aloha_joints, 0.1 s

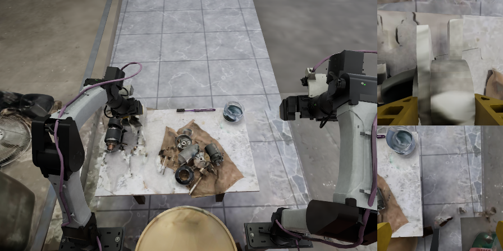R joints -14 78 98 -82 -6 -11, 279 -362 313, 47 -2 -88, -3 -100 0, 94. L joints -10 116 96 -51 10 -15, 452 201 112, 29 -23 -93, 2 -97 24, 44. Camera -122 -24 846, 57 0 -82, -3 -100 -2
[-0.170, 2.022, 1.676, -0.887, 0.174, -0.265, 0.47, -0.239, 1.360, 1.706, -1.438, -0.099, -0.190, 1.00]

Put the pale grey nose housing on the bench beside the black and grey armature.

[-0.116, 2.082, 1.704, -0.874, 0.428, -0.188, 0.00, -0.239, 1.360, 1.706, -1.438, -0.099, -0.190, 1.00]
